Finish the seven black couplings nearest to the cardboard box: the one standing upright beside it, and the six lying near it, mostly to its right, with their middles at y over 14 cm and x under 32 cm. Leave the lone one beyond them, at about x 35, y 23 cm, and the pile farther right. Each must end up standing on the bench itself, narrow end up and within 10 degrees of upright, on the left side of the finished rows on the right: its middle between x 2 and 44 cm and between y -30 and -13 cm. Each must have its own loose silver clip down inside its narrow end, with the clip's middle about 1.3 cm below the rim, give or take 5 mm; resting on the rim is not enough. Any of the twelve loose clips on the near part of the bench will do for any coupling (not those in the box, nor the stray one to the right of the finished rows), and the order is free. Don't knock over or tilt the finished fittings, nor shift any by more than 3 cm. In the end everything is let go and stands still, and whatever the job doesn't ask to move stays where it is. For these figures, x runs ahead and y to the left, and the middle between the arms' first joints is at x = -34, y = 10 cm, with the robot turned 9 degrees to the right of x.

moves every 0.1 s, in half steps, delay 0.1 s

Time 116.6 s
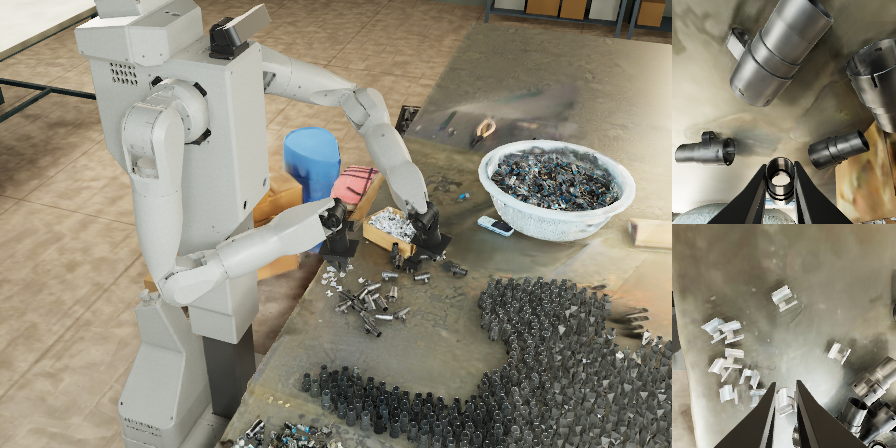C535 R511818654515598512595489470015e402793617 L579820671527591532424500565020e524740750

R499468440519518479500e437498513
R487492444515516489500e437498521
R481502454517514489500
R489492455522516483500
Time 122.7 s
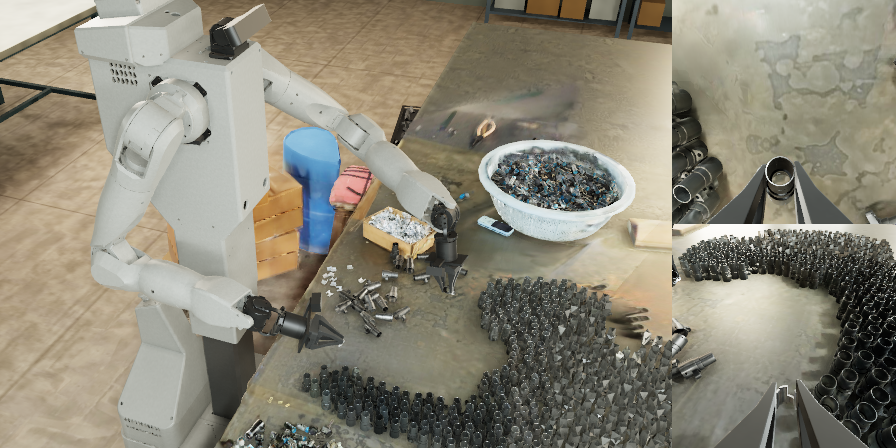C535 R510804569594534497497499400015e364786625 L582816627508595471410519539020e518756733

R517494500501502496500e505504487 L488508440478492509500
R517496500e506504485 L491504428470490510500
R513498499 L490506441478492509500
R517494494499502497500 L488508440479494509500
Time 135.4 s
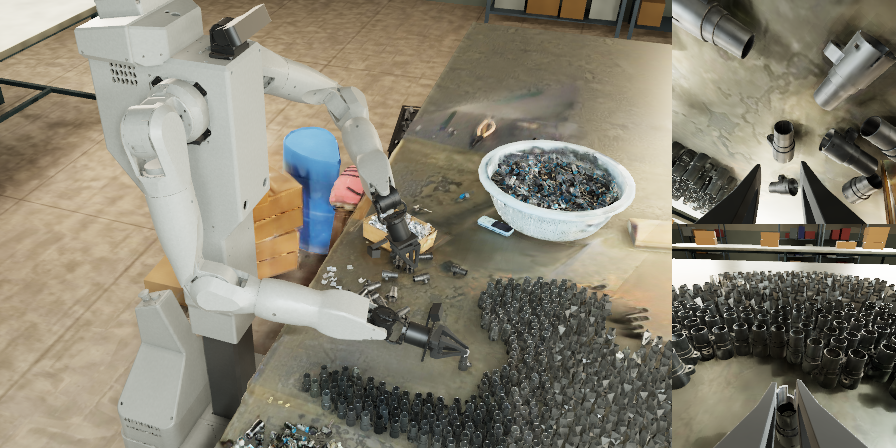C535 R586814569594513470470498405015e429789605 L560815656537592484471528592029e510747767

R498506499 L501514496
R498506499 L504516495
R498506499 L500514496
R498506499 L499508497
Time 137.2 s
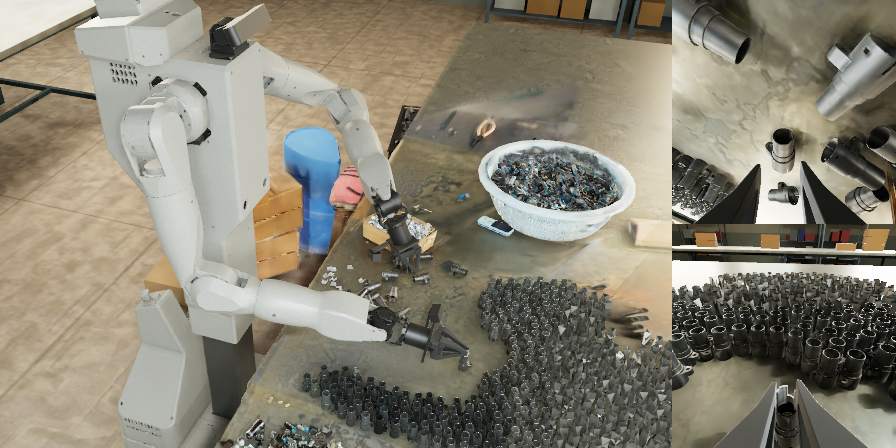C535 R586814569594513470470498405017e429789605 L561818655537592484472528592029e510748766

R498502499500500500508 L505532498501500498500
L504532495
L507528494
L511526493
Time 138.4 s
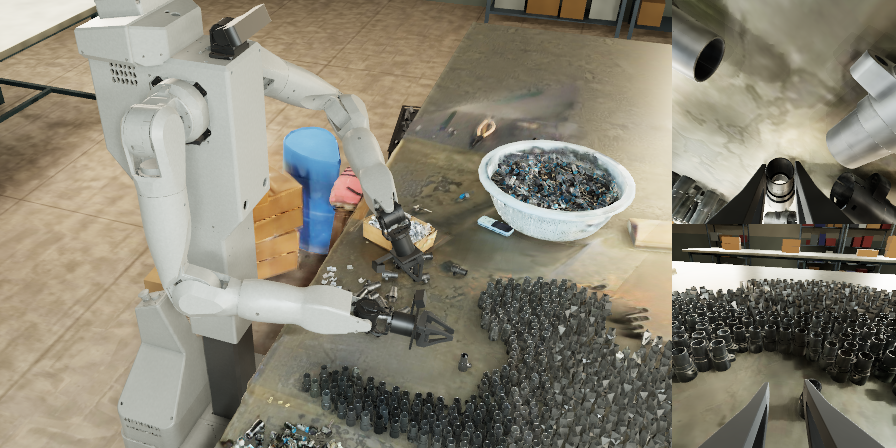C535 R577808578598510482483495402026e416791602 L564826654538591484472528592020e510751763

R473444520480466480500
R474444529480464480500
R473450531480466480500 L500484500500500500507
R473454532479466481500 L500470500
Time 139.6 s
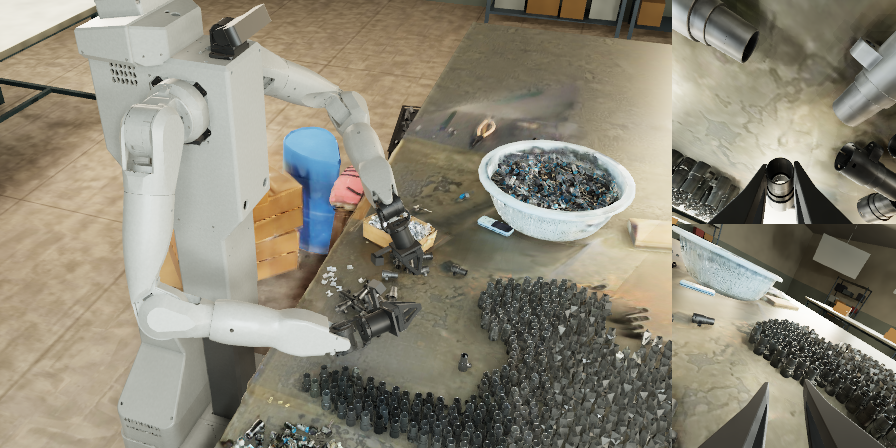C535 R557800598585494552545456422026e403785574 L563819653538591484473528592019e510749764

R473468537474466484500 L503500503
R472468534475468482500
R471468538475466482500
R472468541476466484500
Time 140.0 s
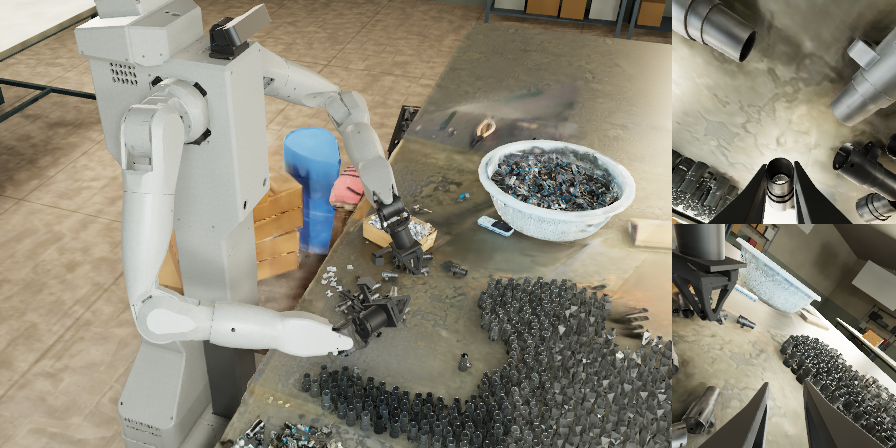C535 R550800606571499571557442442026e404781567 L563819653538591484473528592019e510749764

R472468539474466484500
R472468539474466484500
R471470538474466484500
R472468541474466484500
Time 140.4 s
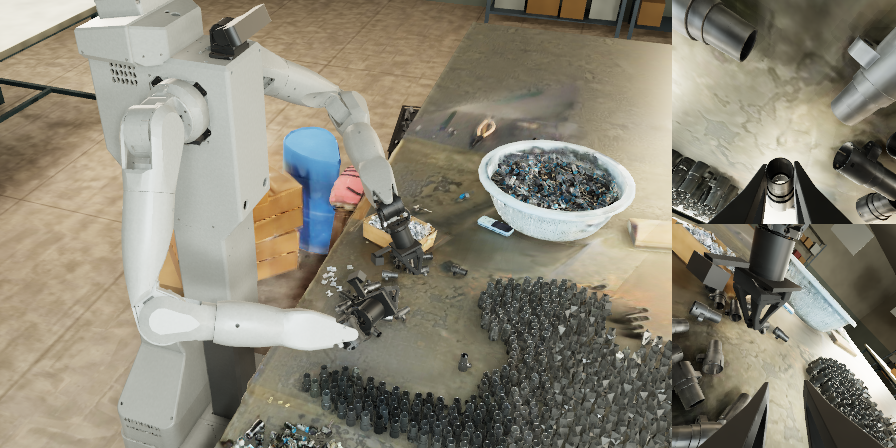C535 R543801613553510584565431467026e406778561 L563819653538591484472528592019e511749764

R471470543474466484500
R472470541474466484500
R470470540472468483500
R470472540471468485500
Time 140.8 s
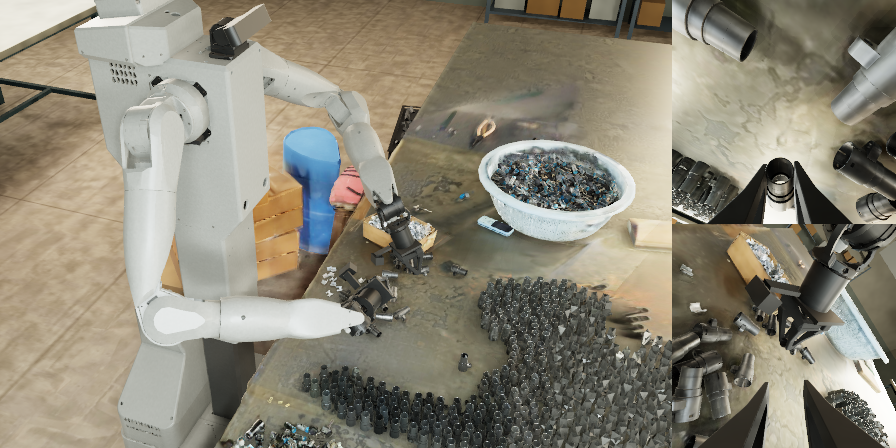C535 R536801621535524591565424495026e410775557 L563819653538591484472528592019e511749764

R469472542473466486500
R469474542472466483500
R472472541472468483500
R470474540471470485500
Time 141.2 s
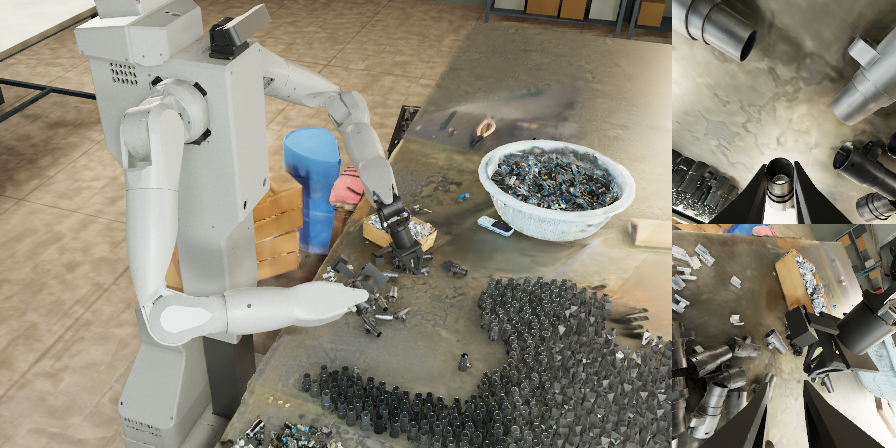C535 R529801629518540590560423523026e414772554 L563819653538591484472528592019e511749764

R469476542471468485500e534476477
R469474542471468485500e537474476
R473474537470470484500
R478470536470472482500
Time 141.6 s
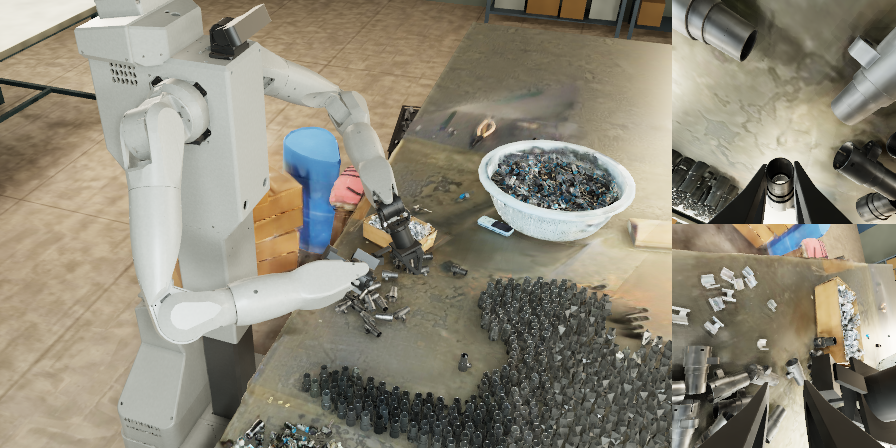C535 R520802637502558581549428550026e419769551 L563819653538591484472528592019e511749764

R474476541470470482500
R468480546471470485500e546480492
R469478548471470485500e550480493
R476474542470470482500
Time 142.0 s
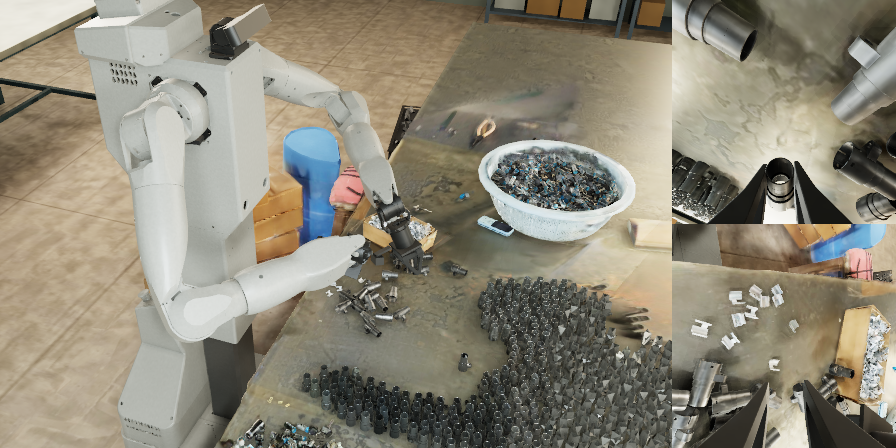C535 R513802644493574566534439572026e425767550 L563819653538591484472528592019e511749764

R481474540471472480500
R473480548472472483500
R469488548470472482500
R471488549470472482500e561484514
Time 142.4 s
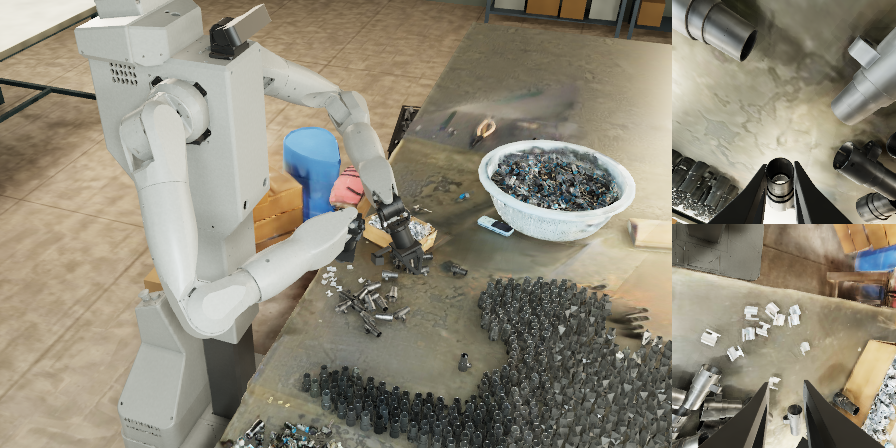C535 R507803650489588546517456588026e433766552 L563819653538591484472528592019e511749764

R473490550472472483500e568478513
R483490540469472480500
R488494538469474480500
R479504543472472483500e574476526
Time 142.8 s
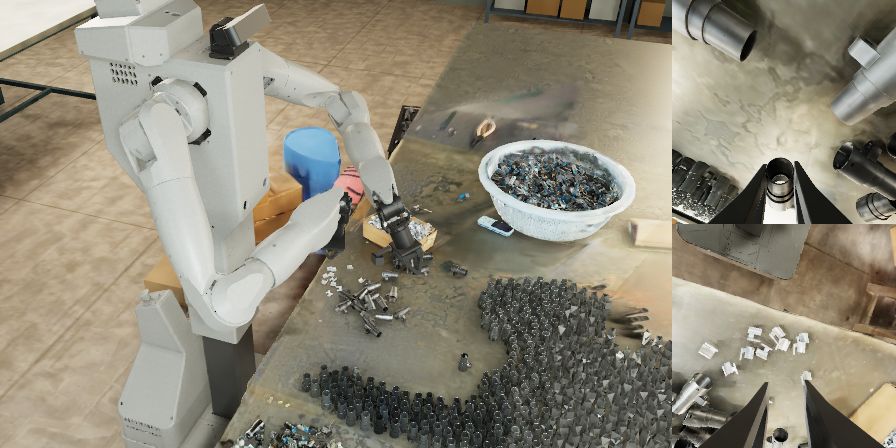C535 R500806657491597522499478597026e444764557 L563819653538591484472528592019e511749764

R474516546472472483500e580468526
R487516536469472480500e584466532
R508512529481480482500
R510516530495488490500
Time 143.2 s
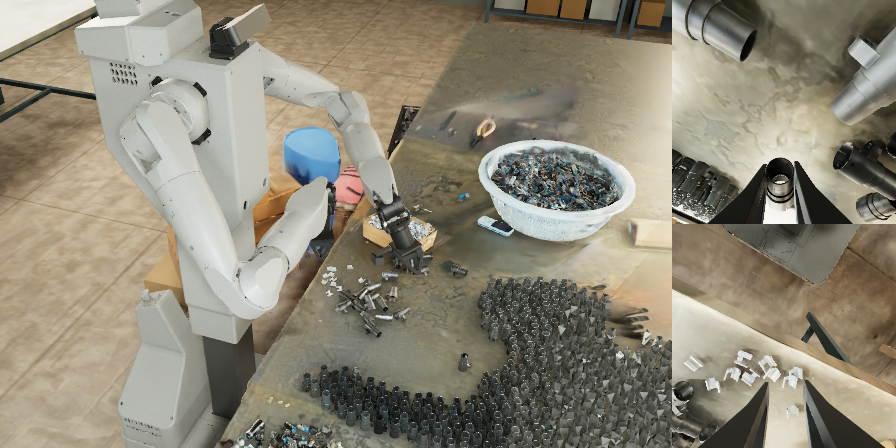C535 R494812665497600501483498598026e455762562 L563819653538591484473528592019e511749764

R505516515498494495500e521488508
R500520506e518486498
R508512507501494496500
R521496506502496494500
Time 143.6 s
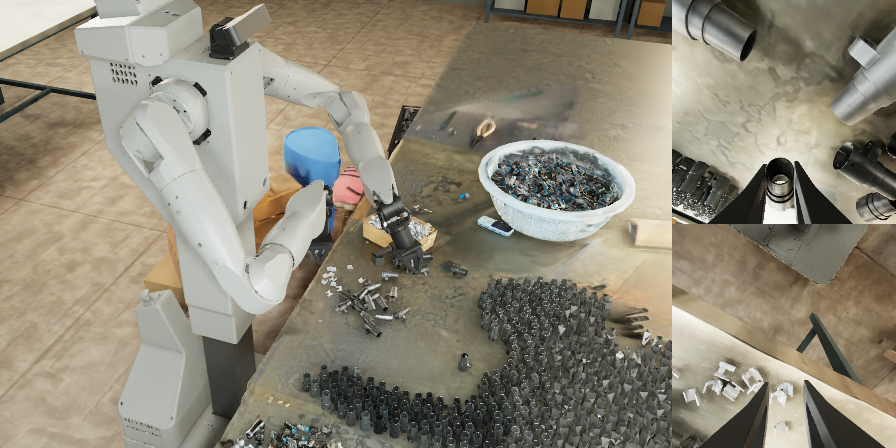C535 R493819667498600499481501598026e458761565 L563819653538591484472528592019e511749764

R511500504501494496500
R509502505503494497500
R509504505503494497500
R507498503501494498500
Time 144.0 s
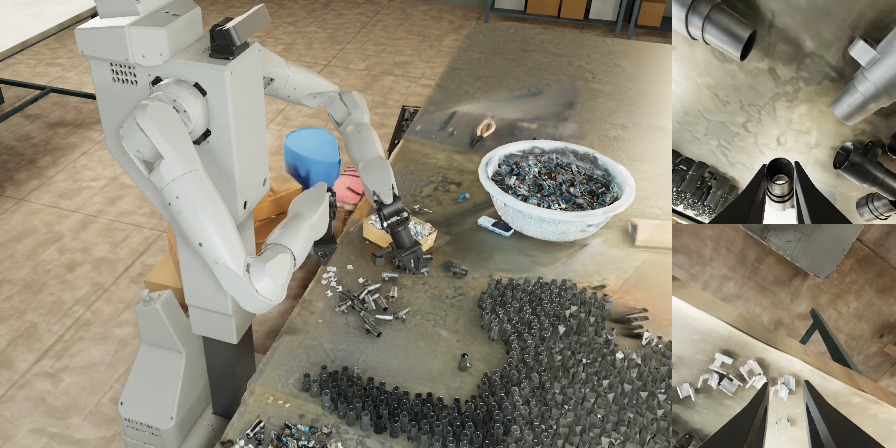C535 R496821667500600499481501598026e458761566 L563819653538591484472528592019e511749764

R505498504
R502500507501494496500
R503504508501494496500
R502500507
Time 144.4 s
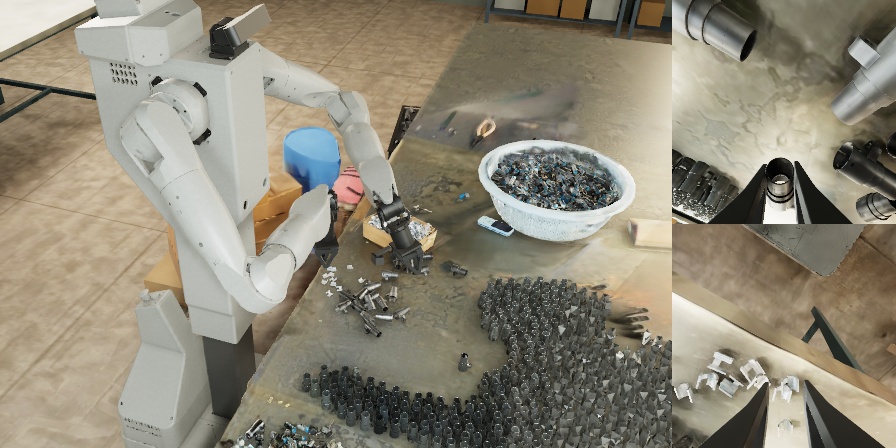C535 R497822667500600499481501598026e458761566 L563819653538591484472528592019e511749764

R502494507
R502488507503494499500
R502488507503494499500
R503492503
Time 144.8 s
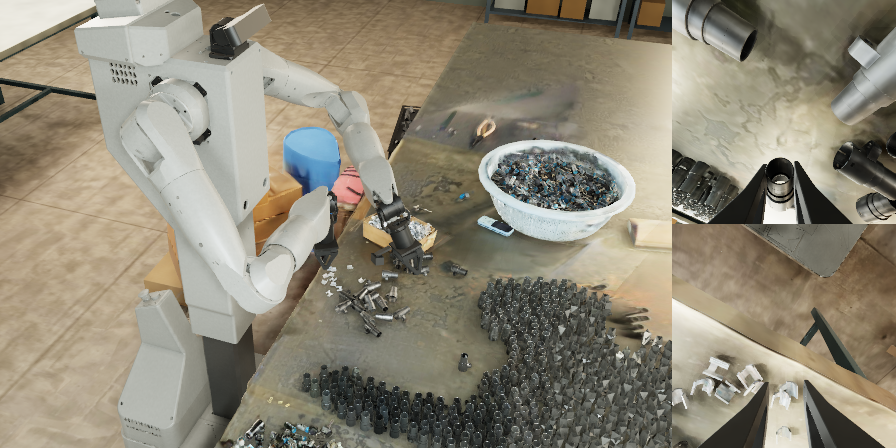C535 R496824667500600499480501598026e458762566 L563819653538591484473528592019e511749764

R503494503
R501496503
hold
hold
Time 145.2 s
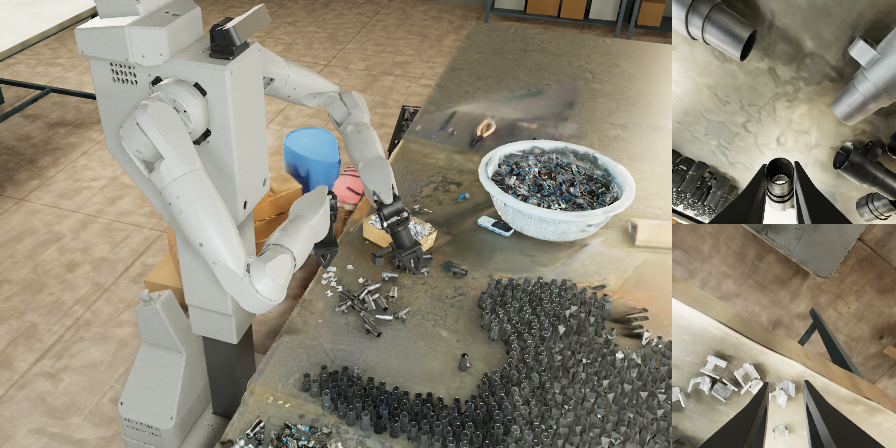C535 R496823667500600499479501598026e458762566 L563819653538591484473528592019e511749764

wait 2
R504506500500500500495 L501478487494500504500
R509512499500502500495 L503456475489500507500
R510518502 L510440463477498510500
R509524499 L514434456469498514500
R506524500 L511450453466496517500
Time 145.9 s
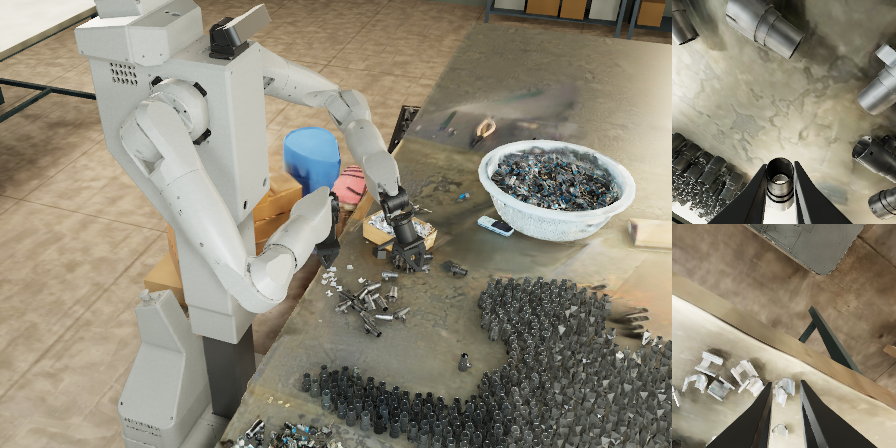C535 R498824668501600500480500598021e458762567 L563811648531591474470536588019e511748764

R504524500e482518508 L508466450468494518500
R497518501e480520507 L506480440468492518500
R490512503 L503490435467492520500
R489508500499500502495 L501494430467492520500
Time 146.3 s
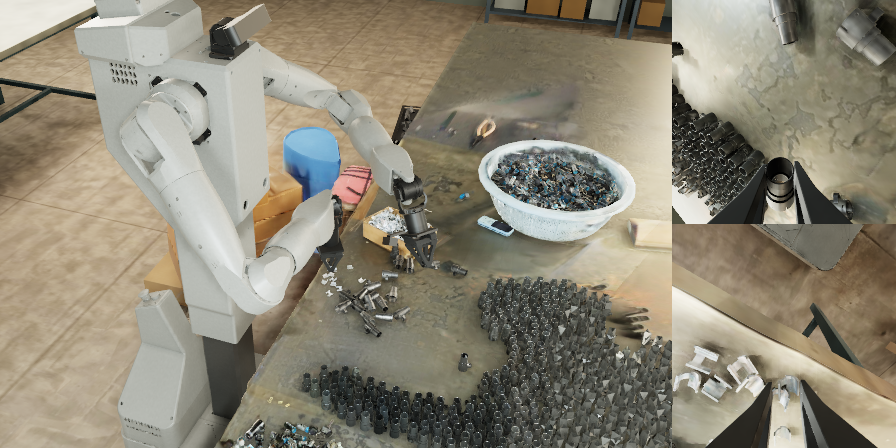C535 R500827668502600500480501598021e457764568 L567802638524586454461552576019e511749762

R492508499499500502495 L502498432468490518500
R492508499499500502494 L502502432468488518500
R494506500500500500495 L503502430468488518500e476548457
R494506498500500500495 L503506430468488518500e473550451
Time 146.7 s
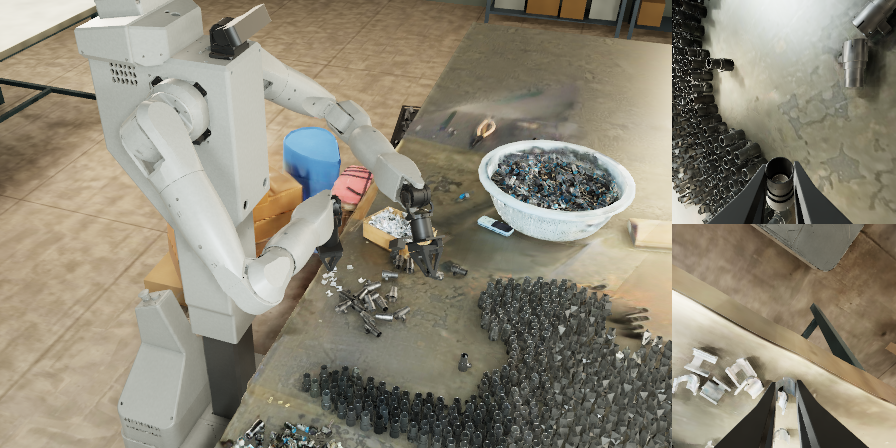C535 R500827668502600500480501598015e457764568 L569800625518575437449562559019e509756756

R494504500 L499510429467486520500
R495504502501500503507 L498510431469484520500
R497504501 L499510434470482518500
R490502498 L500506432470482518500
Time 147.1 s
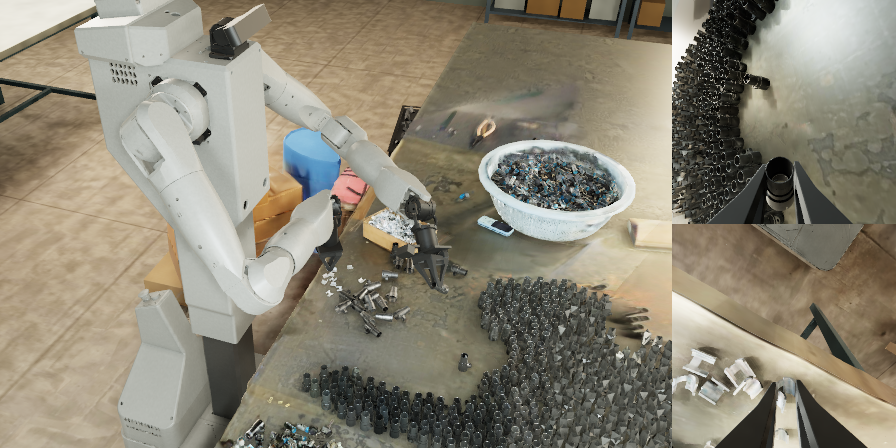C535 R500827668502600500480501598014e456765568 L571800612517561423436566538019e505764747

R486500497 L504504433471482519500
R486500497 L499504457483488511500
R489492496 L498504461486488510500
R491484496 L503502463483486511500
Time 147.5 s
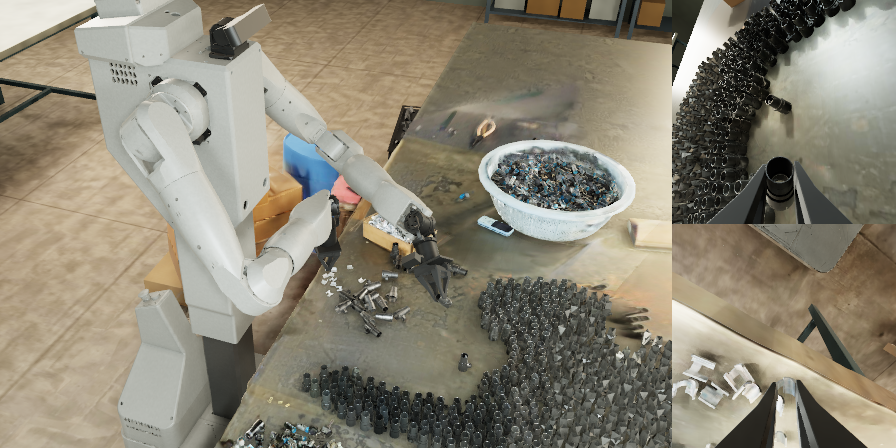C535 R498827668501600500479500598014e456765568 L572800601520550416427565521019e501771737

R491480496 L508502462482486513500
R499484497 L494506472490494509500
R507480498 L496506477492494505500
R510478497 L501504479492492505500
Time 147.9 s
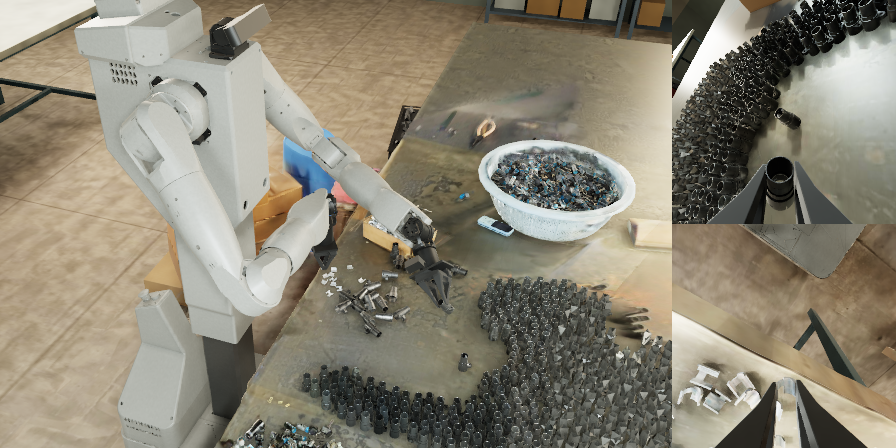C535 R496826668500600500479500598014e455764567 L573800595523543413422562509019e498774732

R510478497 L504504482492490505500
R511478498 L499502480493492506500
R512480496 L498504482493494506500
R512478496 L500502483493494506500
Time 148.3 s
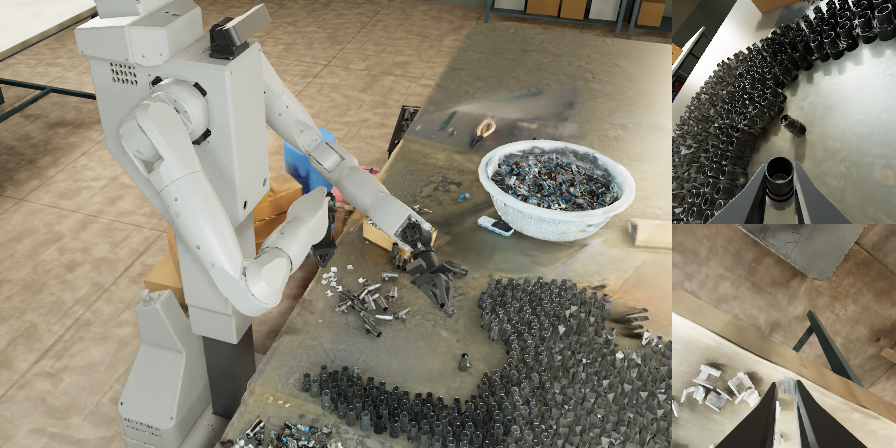C535 R495824668499600500479500598014e455764567 L574800592527539412420560502019e496775729

R512478496 L504502484493492506500
R511482498 L501502487494494504500
R512486496 L497504492
R512488496e515486495 L496504499
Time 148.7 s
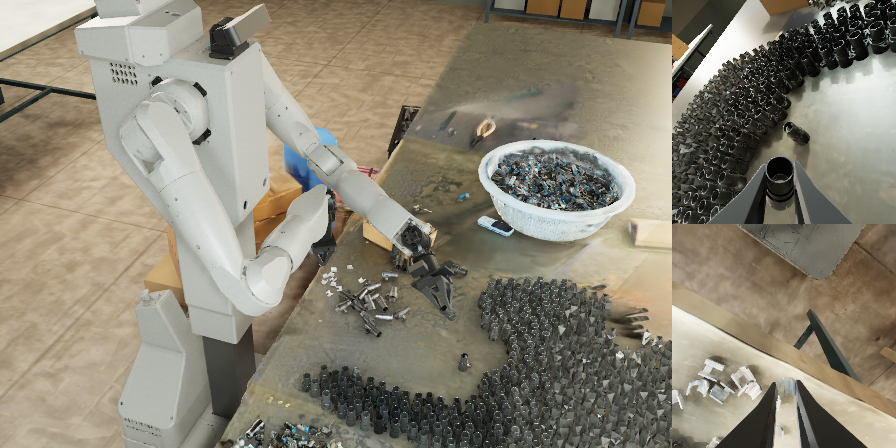C535 R495822668499600500479500598014e456764567 L574800589529537411418557497019e495776726

R512488496e515486495
R514488497
R513488499
R507492498
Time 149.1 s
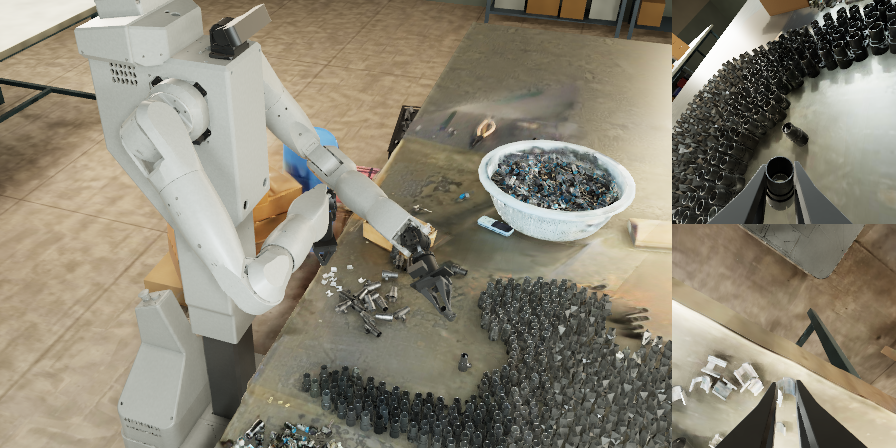C535 R495822668499600500479500598014e457763566 L574800589529536411418557497019e494777726

R504496500
hold
hold
hold
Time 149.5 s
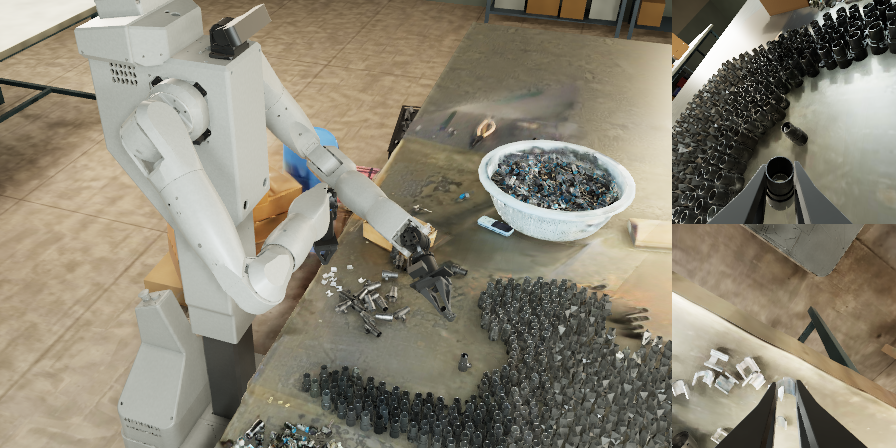C535 R496821668500600500480500598014e457762566 L574800590529536411418557497019e494777726

hold
R507496492500516500500
R515492484501532498500
R520496480501540498500
R512506479500538500500
R510510480501538503500e495498490
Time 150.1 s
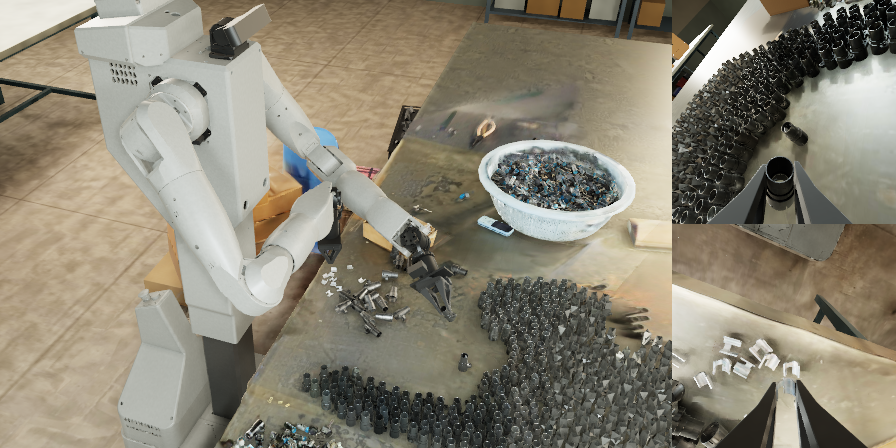C535 R501818665503600500501500600014e456762565 L574800590529536411418557497019e494777726

R514510480501540503500e501492487
R522504476500540500500
R529500475498540499500
R520504475500540500500
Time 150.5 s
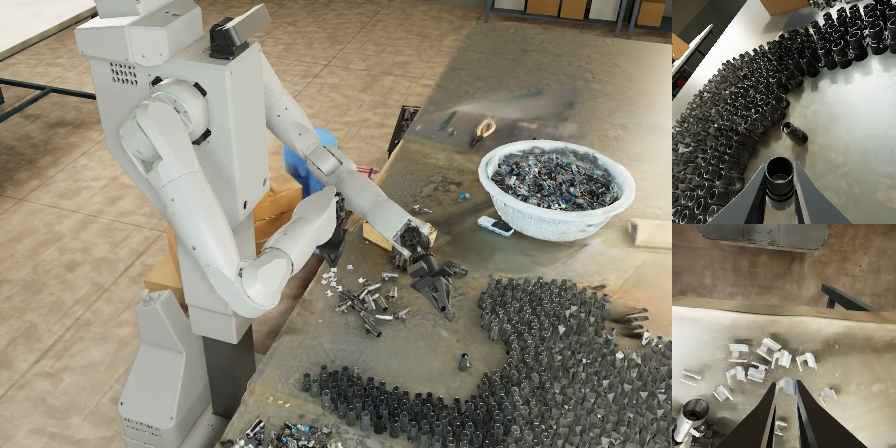C535 R504819661502600501529499596014e455762563 L574800590529536411418557497019e494777726

R514510480501540503500e500492489
R510512478501538503500e503488486
R520508475499538502500
R533498474499540497500
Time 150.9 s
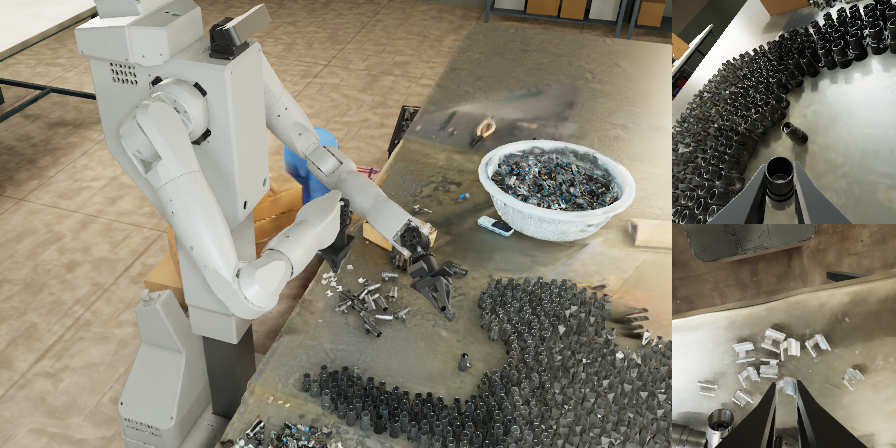C535 R506820657501600501554499584014e454762562 L574800590529536411418557497019e494777726

R524504477500540500500
R514510480499540502500e501492492
R510516480500540504500e504490491
R517510477499538502500
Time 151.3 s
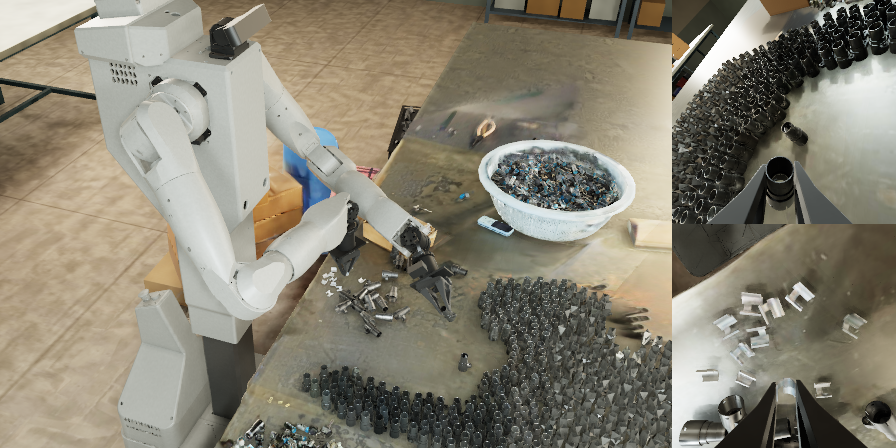C535 R511821653501600500576499565014e453762561 L574800590529536411418557497019e494777726

R531502473501540498500
R524510477500540500500
R514518480499540502500e497500497
R502532488499524502500e499500497
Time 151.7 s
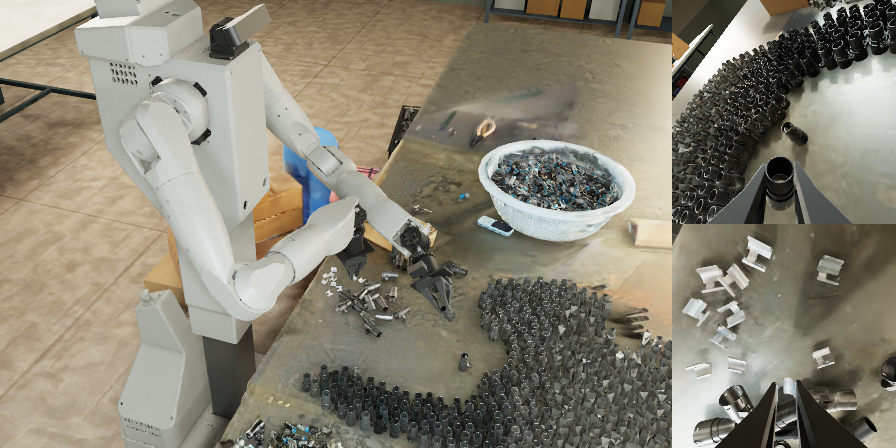C535 R517821649502600500591498541014e453761561 L574800590529536411418557497019e494777726

R500534494499506502500
R504520495
R503508499
R500502500502500501514
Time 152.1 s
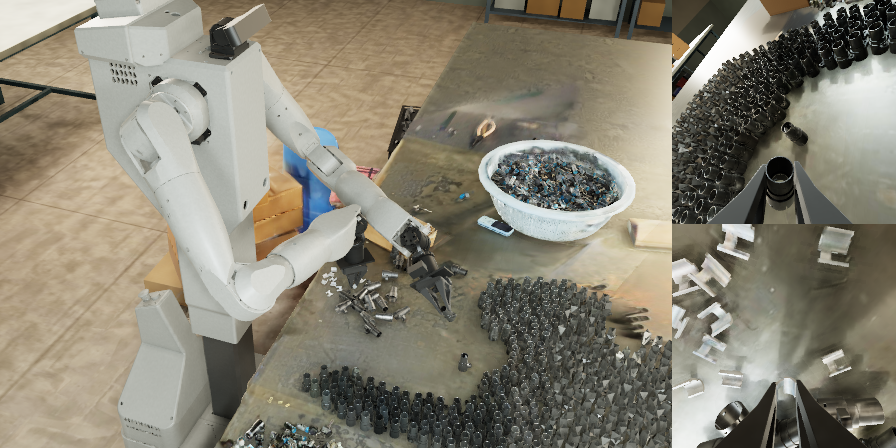C535 R517826647501600499594500535014e453762560 L574800590529536411418557497019e494777726

R499502502502500501510
R499502502500500500506
R497502503
hold
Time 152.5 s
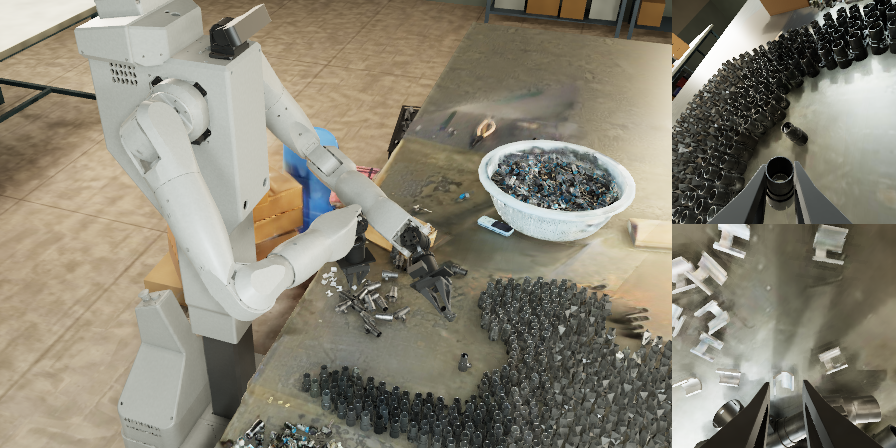C535 R518826647501600499594499534024e453761560 L574800590529536411418557497019e494777726

hold
R498480499
R499458497
R505438493
R514428486
R514452486e524462477
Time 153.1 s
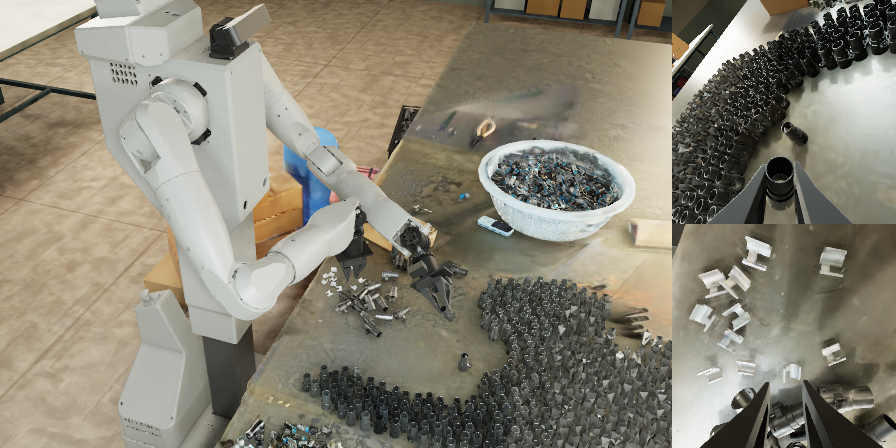C535 R516819647500600500594501535024e454760559 L574800590529536411418557497019e494777726

R507480494e519470484
R501510498
R501520503
R499520502
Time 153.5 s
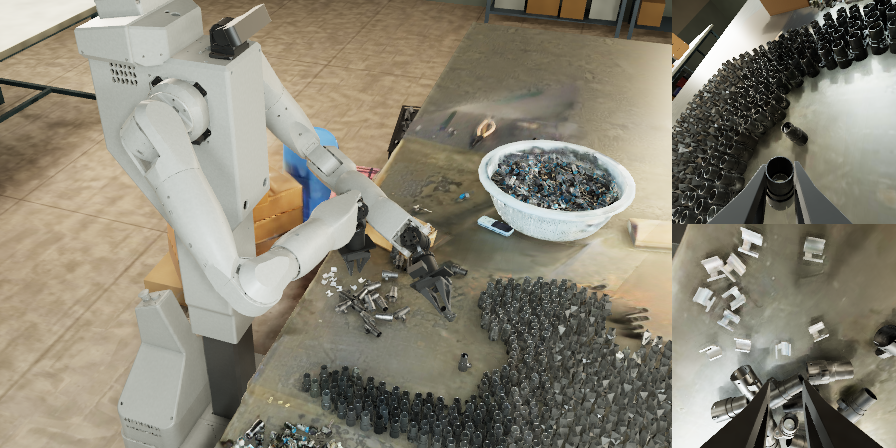C535 R518814646502600500594499535024e457755557 L574800590529536411418557497019e494777726

R497518503
R498514506
R500516504e506496500
R499512504e507492498
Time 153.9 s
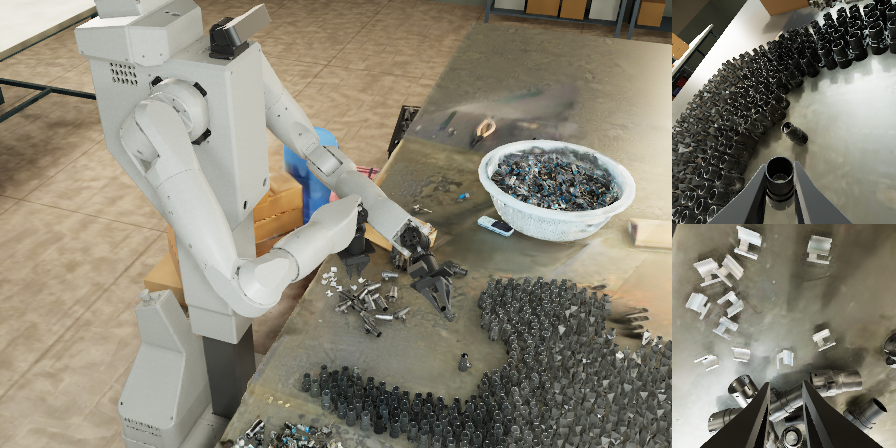C535 R517818647501600500594499535024e457756557 L574800590529536411418557497019e494777726

R499510502
R508504501
R508508501
R502506501
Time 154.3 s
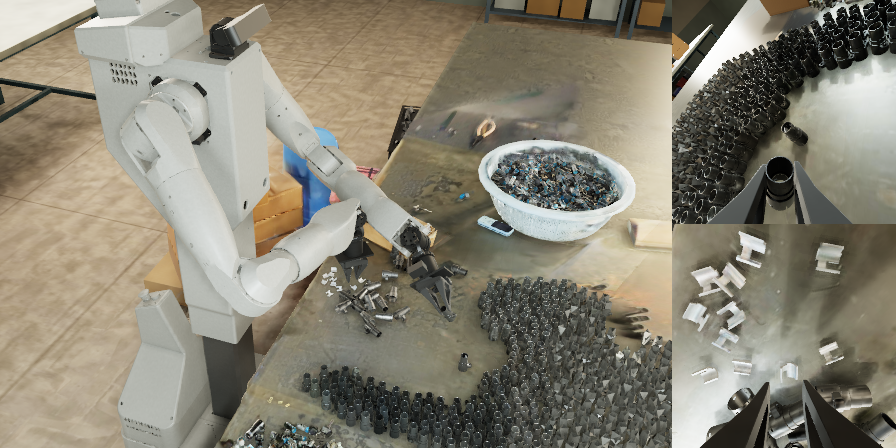C535 R517821647500600500594500535024e457756558 L574800590529536411418557497019e494777726

hold
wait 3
R502508501
R501518503
R501526503
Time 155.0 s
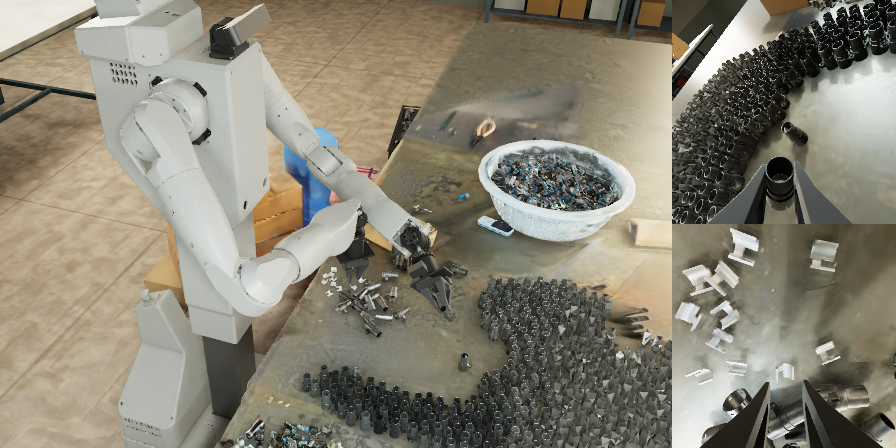C535 R518822647501600500594499535024e457757558 L574800590529536411418557497019e494777726

R496530505
R495528507
R495526507
R497516503
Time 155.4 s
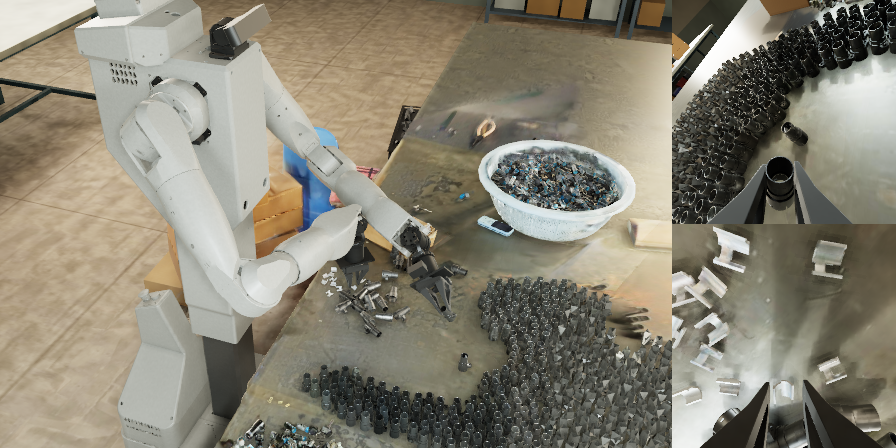C535 R517827648501600500594499534024e456759560 L574800590529536411418557497019e494777726

R498506499
R498502499502500501495
R500502500502500501495
R498504499500500500494
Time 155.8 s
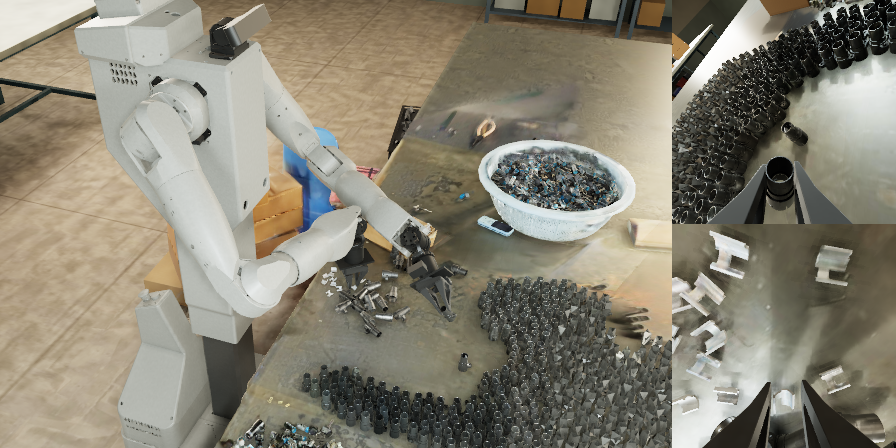C535 R517828649501600500594499535021e456759560 L574800590529536411418557497019e494777726

R500502500500500500494
R500502500500500500494
hold
hold
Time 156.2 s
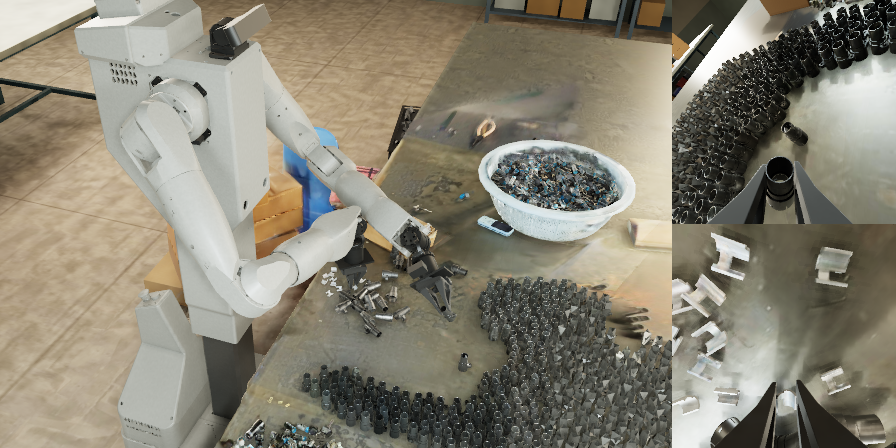C535 R517828649501600500594499535015e456759560 L574800590529536411418557497019e494777726

hold
R501486498500500500495
R501470498500500500507
R500458500
R501452498
R504466500
